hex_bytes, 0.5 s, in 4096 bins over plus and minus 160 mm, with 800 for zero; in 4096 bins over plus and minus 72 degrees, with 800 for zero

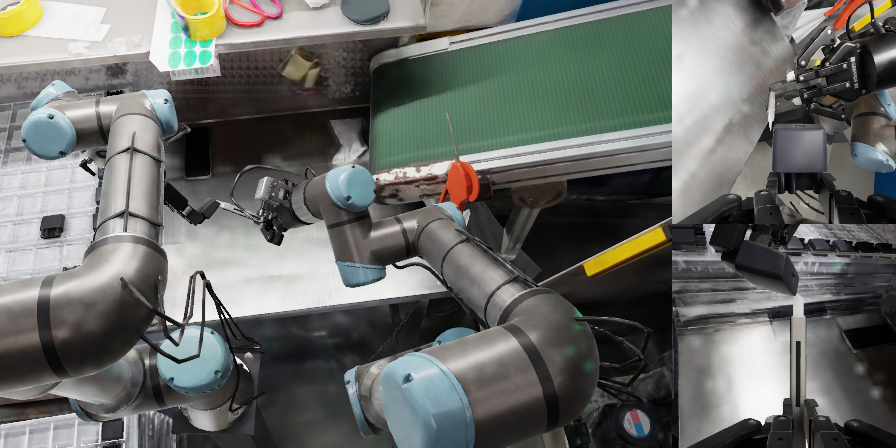R -151 999 623, -57 77 29, 20 -22 96, 12. L -272 932 584, 68 65 -35, 42 -73 -53, 36. Camera 1190, 0 85 52, 100 0 0

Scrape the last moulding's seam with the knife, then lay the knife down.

8177C0814800800800FFF800800800800800800FF2
